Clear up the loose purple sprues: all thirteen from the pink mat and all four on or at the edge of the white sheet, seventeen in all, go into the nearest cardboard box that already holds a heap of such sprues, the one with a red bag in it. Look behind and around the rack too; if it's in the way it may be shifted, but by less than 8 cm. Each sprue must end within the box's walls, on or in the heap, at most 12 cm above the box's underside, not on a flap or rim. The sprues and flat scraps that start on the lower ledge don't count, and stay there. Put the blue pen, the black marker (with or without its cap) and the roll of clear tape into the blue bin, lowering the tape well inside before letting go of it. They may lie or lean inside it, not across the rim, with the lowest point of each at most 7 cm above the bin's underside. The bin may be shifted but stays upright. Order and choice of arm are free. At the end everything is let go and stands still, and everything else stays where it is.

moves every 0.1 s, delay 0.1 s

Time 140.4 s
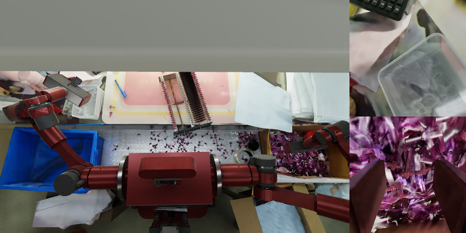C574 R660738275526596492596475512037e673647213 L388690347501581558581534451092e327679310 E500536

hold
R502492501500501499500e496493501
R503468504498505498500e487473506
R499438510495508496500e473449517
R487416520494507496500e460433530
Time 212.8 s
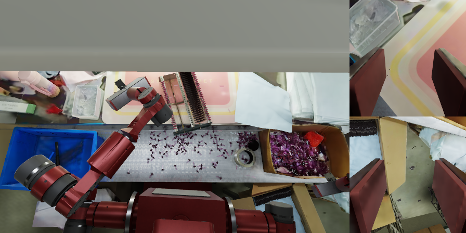C574 R667704230543589484589462527037e672628175 L445676332450577540576515564035e440606239 E500536

L677530526498555491500e535524516
L616523509499534494500e524517511
L614521489499532493500e522517509
L671524469498549488500e531526513
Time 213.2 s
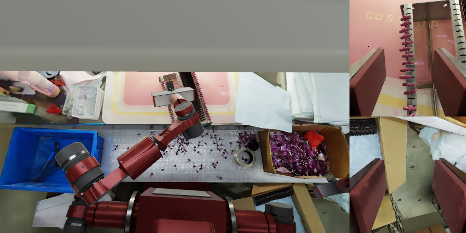C574 R667704230543589484589462527037e672628174 L505684335492580559600506505035e451613243 E500536

L606516474498529492500e520518508
L594511465498526491500e518517507
L626507444499536486500e523522508
L615503437498532485500e522522507
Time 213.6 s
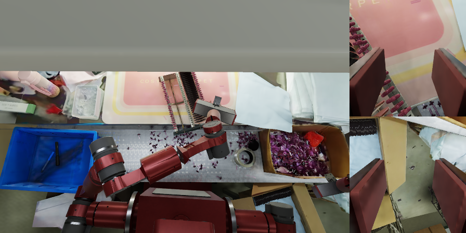C574 R667704230543589484589462527037e672628174 L551689318530581551591492460035e460620246 E500536

L579498449498522489500e517518505
L544498468499512493500e510510503
L516499489500505497500e503504501
L503500498
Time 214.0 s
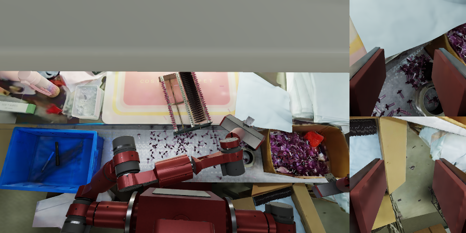C574 R667704230543589484589462527037e672628174 L580689298554576537573479435035e466627248 E500536

L500501500
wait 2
L510532498503508504500e510515508
L533602479510528511500e529548522
L548649443513544513500e541572526
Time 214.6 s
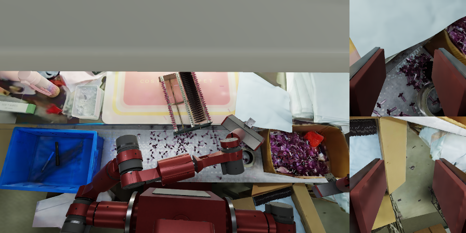C574 R667704230543589484588462527037e672628174 L584700296555576534565486426035e469631249 E500536

L530591454506527507500e525546512
L516552464502516503500e514528505
L510527479502511501500e507515502
L502511491
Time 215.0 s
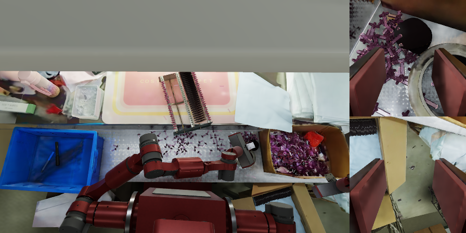C574 R667704230543589484589462527037e672628174 L595740276558579518531500405035e480650255 E500536

hold
hold
hold
L497505499
L493510498
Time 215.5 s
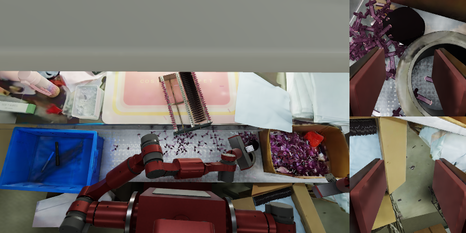C574 R667704230543589484589462527037e672628174 L595739276558579519531500405035e480651255 E500536

L492511498
L493511498
L495508498
L499506500
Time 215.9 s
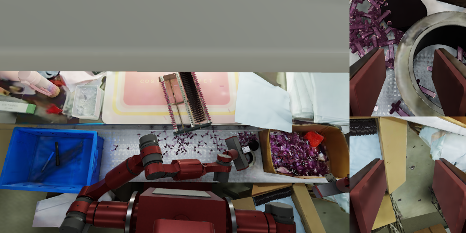C574 R667704230543589484589462527037e672628174 L592744275558579519531500405035e480650254 E500536

L503507501
L505508502
L505508502
L504507501
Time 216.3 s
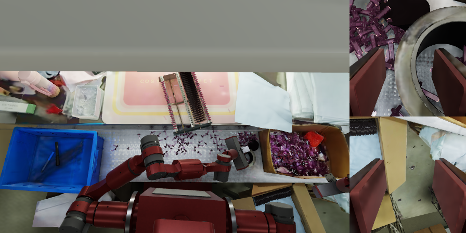C574 R667704230543589484589462527037e672628174 L593747276559579519531500405035e482652254 E500536

L504507501
L504506501
L503505501
L502503501501500500465
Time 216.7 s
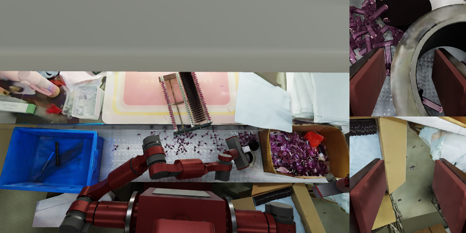C574 R667704230543589484589462527037e672628174 L595749277559579519531499405035e483655254 E500536

L500501500501500500465
L500500500500499500480e498501504
L500500500499499500480e498502505
L500500500500500500480
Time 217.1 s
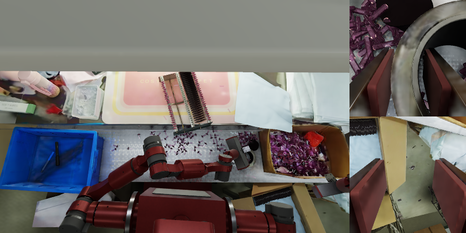C574 R667704230543589484589462527037e672628174 L596750277558579520531501405021e483656254 E500536

L500494500
L500488500
L500489500
L500488500
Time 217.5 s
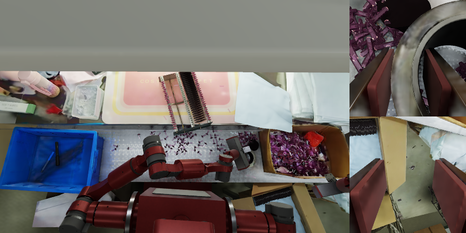C574 R667704230543589484589462527037e672628174 L595748277558579520531501405021e483654254 E500536

L500486500
L500488501
L501488500e494498507
L501487500e494498507
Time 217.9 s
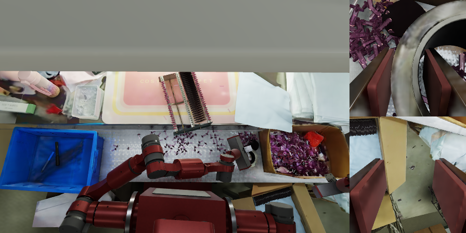C574 R667704230543589484589462527037e672628174 L595742277558579520531501405021e481652255 E500536

L500489501
L500495501
hold
hold
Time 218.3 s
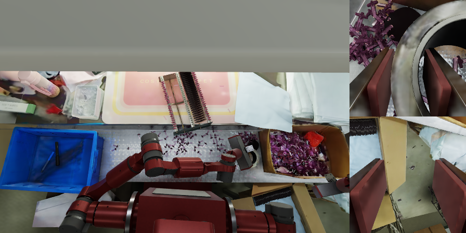C574 R667704230543589484589462527037e672628174 L595739277558579520531501405021e480651256 E500536

hold
L497497502e497499503
L490492506500501501490e491493507
L481484512501502504490e485487510
L471475517502502505490e477482514
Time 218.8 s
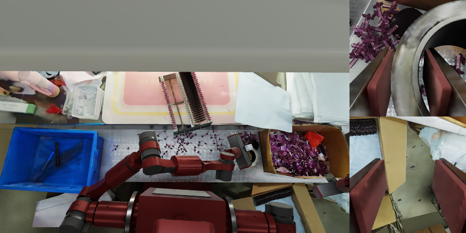C574 R667704230543589484589462527037e672628174 L592737279557580520530502405021e477649259 E500536

L461467520503504506490e467476518
L452460522504506508490e459472519
L442455520503507509490e451470519
L433447518503509509490e440468519
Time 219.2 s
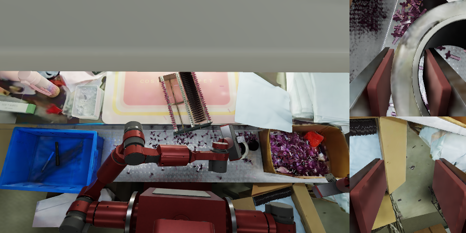C574 R667704230543589484589462527037e672628174 L571719289548585520520511403021e459637268 E500536

L424444514504512509490e432469517
L415440510505514509490e424471513
L407439506506515509490e417474508
L401442500507517510490e413480503
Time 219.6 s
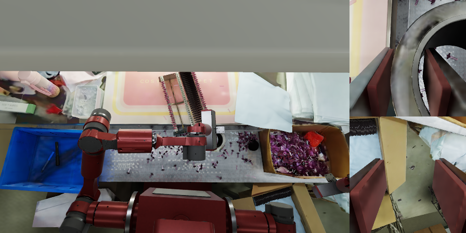C574 R667704230543589484589462527037e672628174 L540698294540590517499519402021e433626274 E500536

L394443495508519509490e408487497
L389449490509520510490e406494491
L384455487511520510490e406501485
L383463485512520511490e409509479
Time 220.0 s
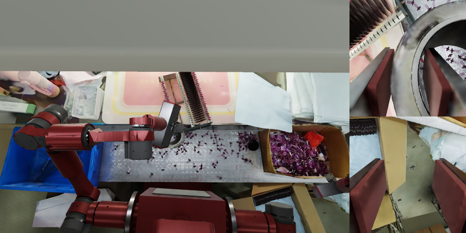C574 R667704230543589484589462527037e672628174 L487673293530593520461531413021e390622273 E500536

L383471482513519511490e412517475
L386480481513517511490e418525471
L388488480513514512490e425530469
L394495478513512513490e433535467
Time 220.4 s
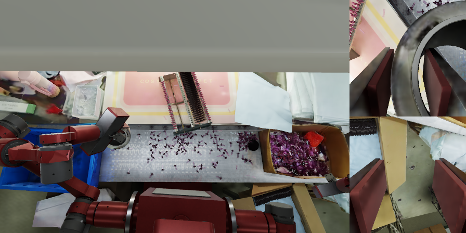C574 R667704230543589484589462527037e672628174 L437664287521593532433537435021e354631264 E500536

L403501478512511513490e441538467
L413506478510509512490e451539469
L422510479509506512490e458539471
L433512481508504511490e466536473
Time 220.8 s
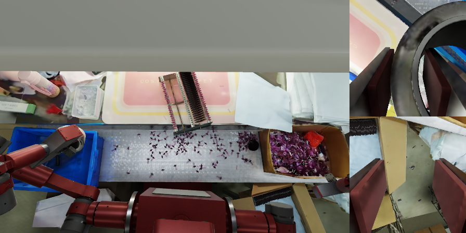C574 R667704230543589484589462527037e672628174 L402666280510590543419533451021e333644253 E500536

L445512482506502509490e473532477
L457511485504501507490e481527482
L469509490503501505490e487520487
L483505494502500503490e493512492
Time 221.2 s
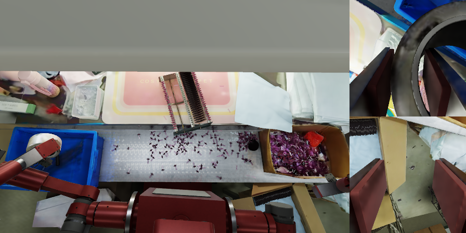C574 R667704230543589484589462527036e672628174 L380671273501586550413526458021e322656245 E500536

L494501498e498504497
hold
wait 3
L499505502498501500490e499503500
L499517506491503500490e497509501
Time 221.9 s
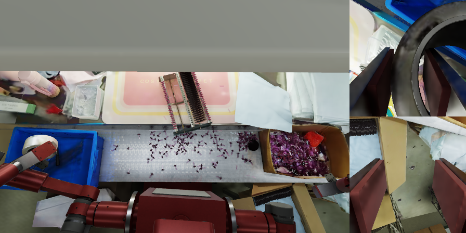C574 R667704230543589484589462527036e672628174 L377672272500586551412524459021e320660243 E500536

L500532510482505499490e496515503
L499548511475507498490e495522503
L498561509470508496490e493527502
L497569504467508493490e493530500
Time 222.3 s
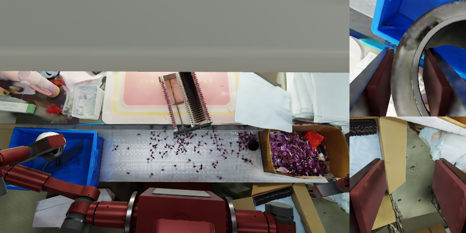C574 R667704230543589484589462527036e672628174 L377691277504598518408511463021e318668244 E500536

L497576497465508491490e493531498
L497579488466507489490e493531496
L496576480468505488490e494530493
L496568474472504488490e495526492
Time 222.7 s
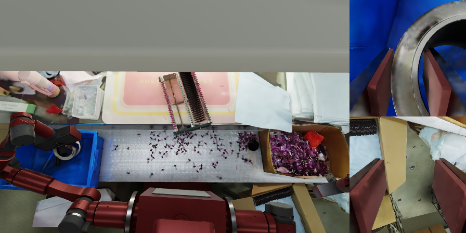C574 R667704230543589484589462527036e672628174 L376720274515595473405506470021e315679243 E500536

L497557472477502489490e495521491
L498542476483500491490e497516492
L499524485490500495490e498509495
L499509494497500499490e499503498
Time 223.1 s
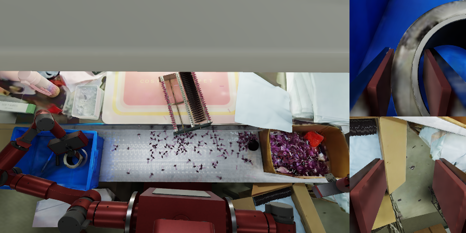C574 R667704230543589484589462527036e672628174 L374743264526579444405510471021e314688240 E500536

L500502498
hold
hold
hold
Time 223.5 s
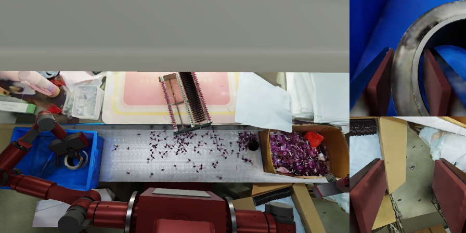C574 R667704230543589484589462527036e672628174 L374743263526579444405510470021e313688240 E500536

L500504500
L500507500
L500504500
L500501500499500500519
L500501500500500500519
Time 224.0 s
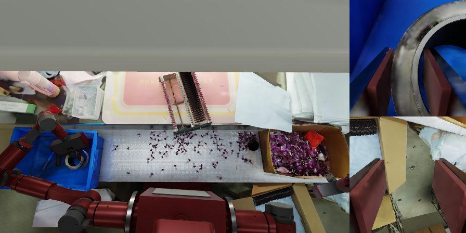C574 R667704230543589484589462527036e672628174 L374744263526579444405510470031e313689240 E500536

L500500500500500500508
hold
hold
hold
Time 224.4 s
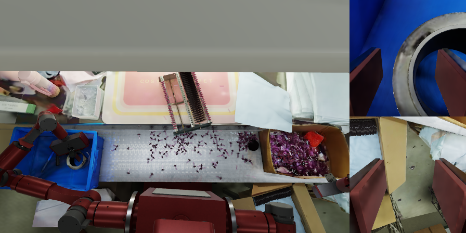C574 R667704230543589484589462527036e672628174 L374745263526579444405510470040e313689240 E500536

L500494500
L500488500
L500489500
L500489500
L500487500
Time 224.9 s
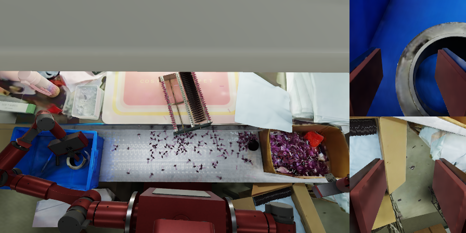C574 R667704230543589484589462527036e672628174 L374740263526578444405510470040e313688240 E500536

L500488500
L500494501
hold
hold
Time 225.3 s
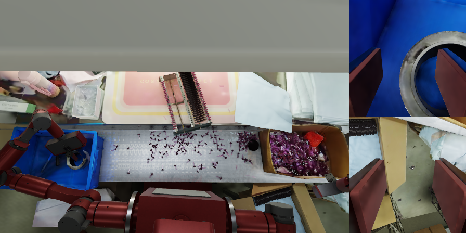C574 R667704230543589484589462527036e672628174 L374737263526579444405510470040e313687239 E500536

hold
L495480507503495500500e499499494
L483435516510485498500e496496483
L474406511515480494500e495496477
L478424500513486494500e496499482
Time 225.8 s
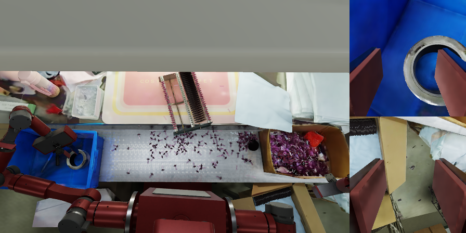C574 R667704230543589484589462527036e672628174 L368713268538583459413518454040e312686236 E500536

L491467497507495497500e499499493
L498494499
hold
hold
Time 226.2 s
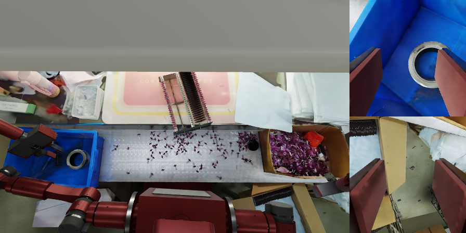C574 R667704230543589484588462528036e672628175 L365705267543584466416523451040e311686232 E500536

hold
hold
hold
hold
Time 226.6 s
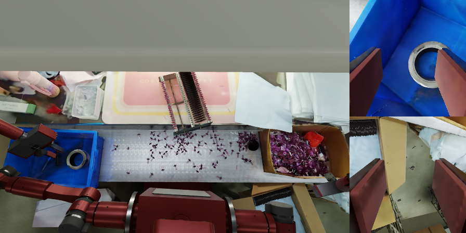C574 R667704230543589484588462528036e672628175 L365705267543584466416523451040e311685232 E500536

hold
hold
hold
hold
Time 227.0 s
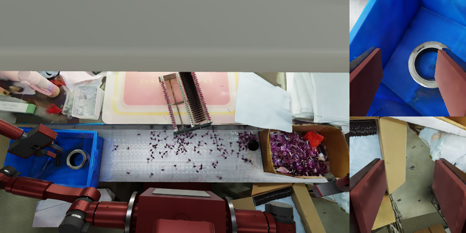C574 R667704230543589484588462528036e672628175 L365705267543584466416523451040e311685232 E500536

hold
hold
hold
hold
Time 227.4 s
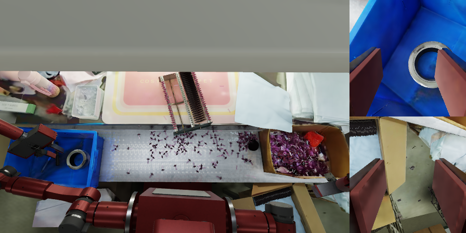C574 R667704230543589484588462528036e672628175 L365705267543584466416523451040e311685232 E500536

done
